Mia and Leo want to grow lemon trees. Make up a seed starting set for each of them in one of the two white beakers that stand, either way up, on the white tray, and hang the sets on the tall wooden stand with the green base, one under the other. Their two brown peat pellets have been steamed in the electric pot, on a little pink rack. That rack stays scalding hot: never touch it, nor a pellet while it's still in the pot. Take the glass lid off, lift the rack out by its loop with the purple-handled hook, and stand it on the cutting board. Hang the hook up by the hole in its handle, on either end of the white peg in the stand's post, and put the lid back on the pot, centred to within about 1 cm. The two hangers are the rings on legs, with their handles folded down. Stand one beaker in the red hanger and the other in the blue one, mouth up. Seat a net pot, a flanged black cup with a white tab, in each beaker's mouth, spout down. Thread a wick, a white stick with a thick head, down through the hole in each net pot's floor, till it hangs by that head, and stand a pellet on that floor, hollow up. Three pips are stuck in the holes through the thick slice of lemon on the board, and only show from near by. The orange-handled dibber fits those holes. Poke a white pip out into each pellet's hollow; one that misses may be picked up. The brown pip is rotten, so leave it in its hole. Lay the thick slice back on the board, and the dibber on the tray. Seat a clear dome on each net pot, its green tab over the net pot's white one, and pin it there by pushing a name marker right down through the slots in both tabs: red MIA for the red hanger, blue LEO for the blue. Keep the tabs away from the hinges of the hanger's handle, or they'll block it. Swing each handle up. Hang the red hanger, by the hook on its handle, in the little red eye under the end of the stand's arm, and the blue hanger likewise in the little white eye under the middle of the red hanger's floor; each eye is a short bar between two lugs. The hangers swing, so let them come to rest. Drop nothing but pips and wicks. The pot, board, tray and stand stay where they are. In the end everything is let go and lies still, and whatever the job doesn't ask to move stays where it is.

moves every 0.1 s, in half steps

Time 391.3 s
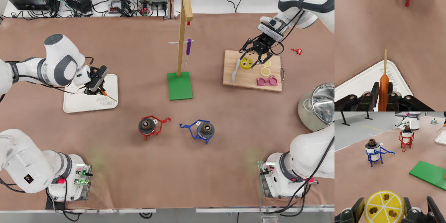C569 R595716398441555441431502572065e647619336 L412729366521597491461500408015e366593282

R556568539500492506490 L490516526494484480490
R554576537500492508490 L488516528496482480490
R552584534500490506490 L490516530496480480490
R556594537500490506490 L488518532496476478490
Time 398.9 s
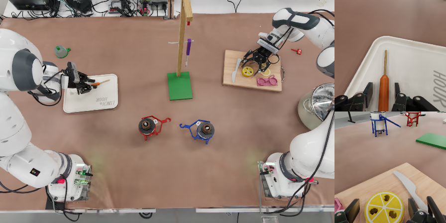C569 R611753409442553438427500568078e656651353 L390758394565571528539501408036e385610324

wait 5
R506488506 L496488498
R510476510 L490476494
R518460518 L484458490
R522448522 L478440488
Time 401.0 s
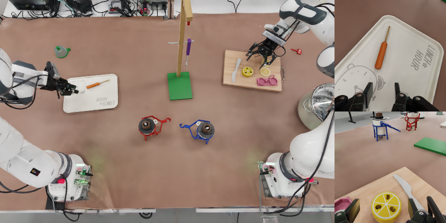C569 R616743414443554438427501568078e656651353 L368748378558580516556476421036e373600310

R500494498 L461472436480478500500
R498496498 L459470434480476500500
R498498498 L455472430478476502500
R498500496 L463474440480478502500
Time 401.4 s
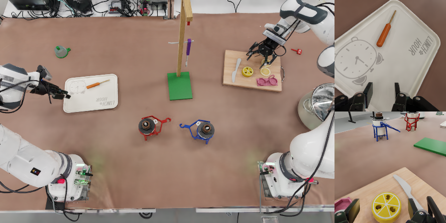C569 R616742414443554438427500568078e656650353 L358747369554584511566466433036e369598304

R498500496 L461474440482476502500
R498502496 L459474436480474504500
R498502496 L467478442484478504500
L465476442484476504500
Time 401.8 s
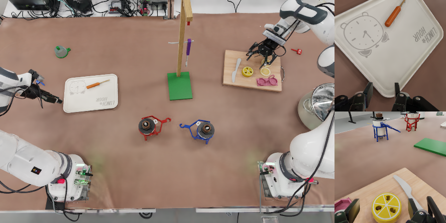C569 R616743414442553438427500568078e656650353 L349746361550587505575460446036e364597298

L463476440482474504500
L470478448486476502500
L466478448486474504500
L465478442484474504500
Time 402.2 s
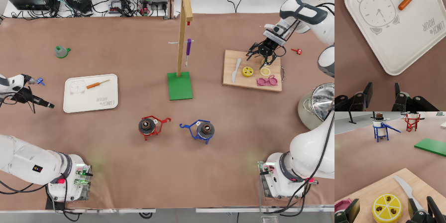C569 R616742413443553438427501568078e656650353 L340744352545589499583458462036e360595292

L472480450488478504500
L470478448488476504500
L469478444486474504500
L476480452488476502500
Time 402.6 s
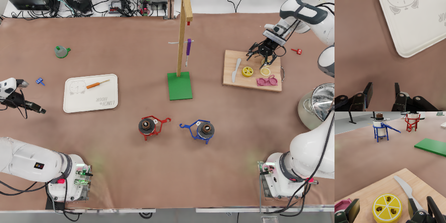C569 R616742413443553438427501568078e656650353 L331743344540591494589460478036e357595287

L472478450488476504500
L469478446486474506500
L476480454488478504500
L472478454488476506500
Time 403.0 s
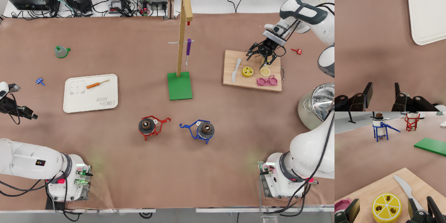C569 R616743414443554438427501568078e656650353 L323742335536593490593463495036e356595283

L466478452486474508500
L470478460488478508500
L466476458488476508500
L460474456486474510500
